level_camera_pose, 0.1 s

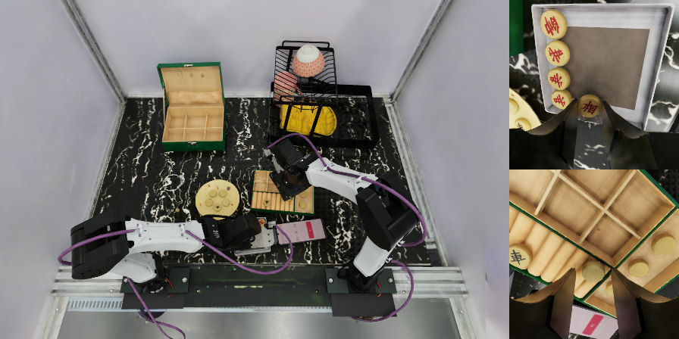R 102 907 435, -18 94 28, 85 0 52, 40. L -60 927 297, 37 86 35, 12 33 -94, 25. Camera 950, -1 86 51, 100 1 0
R525727359482594528585500552040 L485732324537586535512533406025

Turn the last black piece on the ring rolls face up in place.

R526727359483595528585500552040 L486731325537586535513533406014
